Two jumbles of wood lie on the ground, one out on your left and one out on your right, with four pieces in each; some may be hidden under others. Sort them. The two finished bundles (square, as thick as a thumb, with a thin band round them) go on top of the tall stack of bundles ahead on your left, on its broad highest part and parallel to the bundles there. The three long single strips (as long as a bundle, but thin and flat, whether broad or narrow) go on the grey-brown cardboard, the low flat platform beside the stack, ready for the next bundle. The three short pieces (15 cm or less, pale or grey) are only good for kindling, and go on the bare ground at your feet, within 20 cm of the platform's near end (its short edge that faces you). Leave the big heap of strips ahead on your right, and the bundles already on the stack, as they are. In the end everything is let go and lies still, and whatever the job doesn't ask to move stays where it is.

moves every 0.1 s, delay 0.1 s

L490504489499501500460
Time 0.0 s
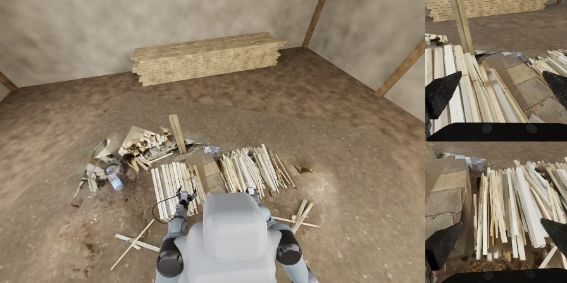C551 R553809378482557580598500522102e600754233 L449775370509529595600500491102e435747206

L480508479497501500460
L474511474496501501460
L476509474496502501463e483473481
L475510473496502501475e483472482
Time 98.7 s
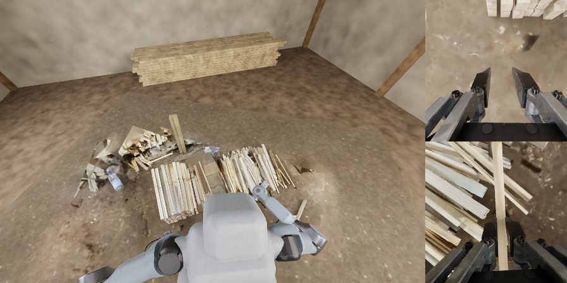C551 R580833378516592534577510437012e620748279 L414844296485591539593499536029e378706232

R469498519501490501490
R468498519501489501490
R467499518500489501490
R469498520500490501490
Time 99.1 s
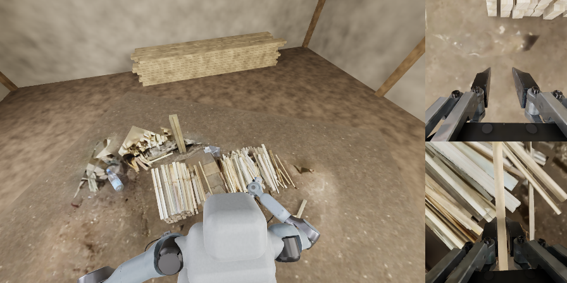C551 R569832385510592537584511447012e616751285 L414844296485591539593499536029e378706232

R468498520500489501490
R469498520501490501490
R469499519500490501490
R468499518500489501490
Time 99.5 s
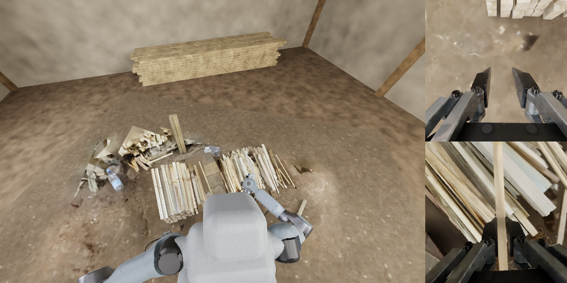C551 R557831392503592538591513461012e611752293 L414844296485591539593499536029e378706232

R469499519500490502490
R469499519500490501490
R469499519500490501490
R469499519500490501490e490490530
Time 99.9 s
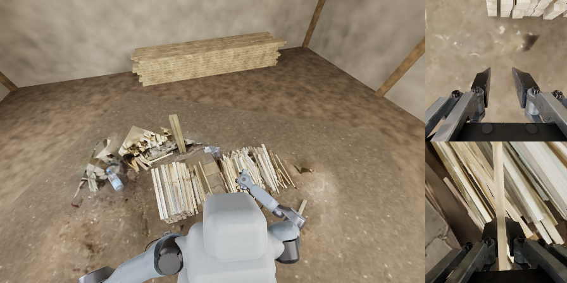C551 R544831400496593538596515475012e605753301 L414844296485591539593499536029e378706232

R470500519500490501490e492487532
R471500521500490500490
R470500519500490500490
R470500519500491501490
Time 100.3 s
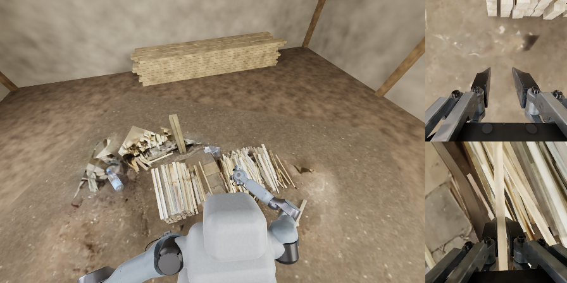C551 R531830407489592536598516489012e600749313 L414844296485591539593499536029e378706232

R471501519499491501490e486482533
R472501519499491500490e486478535
R474500523501491499490
R470502520500491500490
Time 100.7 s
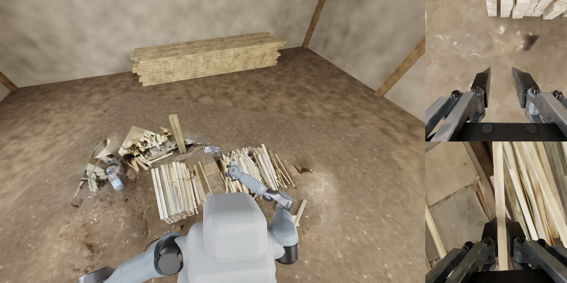C551 R518830415482592534598518502012e593744324 L414844296485591539593499536029e378706232

R472503519499492500490
R473504520500492500490e475478529
R474505521500492500490e473474530
R477505522500491499490
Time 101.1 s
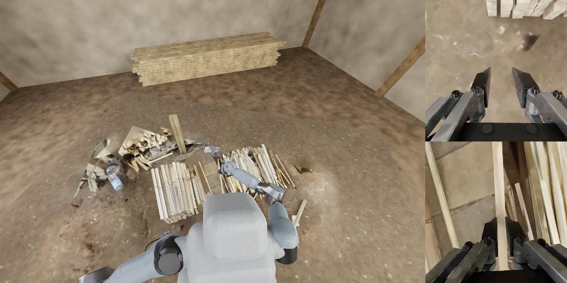C551 R503832423476592530597520516012e581738335 L414844296485591539593499536029e378706232

R480509520500491499490
R486511516500493499490
R491512513499494499490e472482515
R498506509500497499490e483483512
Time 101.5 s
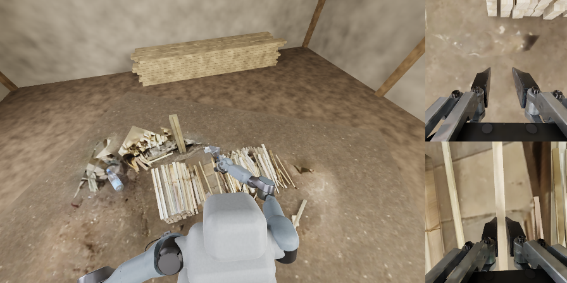C551 R494835427471592527594522527012e571733341 L414844296485591539593499536029e378706232

R505507508
R505511504501499499490
R501512501
R502510501e490494503
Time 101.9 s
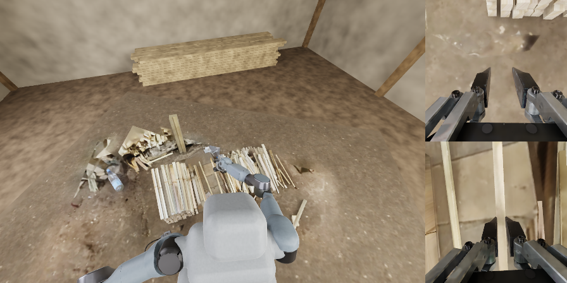C551 R494838430471592526593521529012e565730344 L414844296485591539593499536029e378706232

R502509501500499499490e490493504
R504507504
R503507504
R502507503
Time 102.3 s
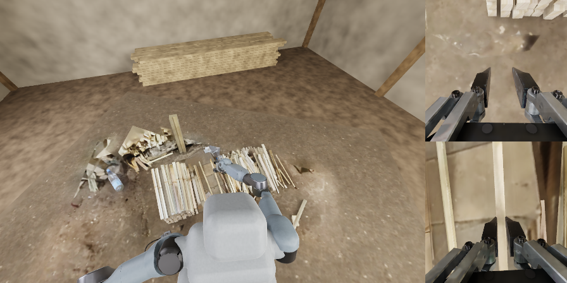C551 R494842430471592526593520530012e562729345 L414844296485591539593499536029e378706232

R502505501500500500527
R502502501500500500527
R502501501500500500522
R502501501500500500507
